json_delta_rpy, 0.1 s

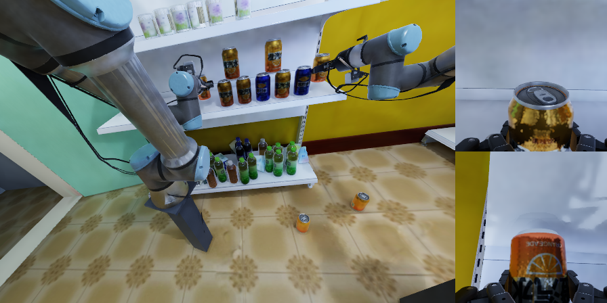R 631 -57 788, 73 59 -34, -62 78 0, 67. L 443 474 803, 90 30 -30, 32 -95 0, 67. Camera -261 41 997, 70 37 -61, 34 -92 -17

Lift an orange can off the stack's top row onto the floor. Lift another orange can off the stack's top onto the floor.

{"right": {"position": {"x": 0.9, "y": 0.3, "z": -1.4}, "grip": 0.30}, "left": {"position": {"x": 2.3, "y": 0.7, "z": -2.0}, "grip": 0.30}}
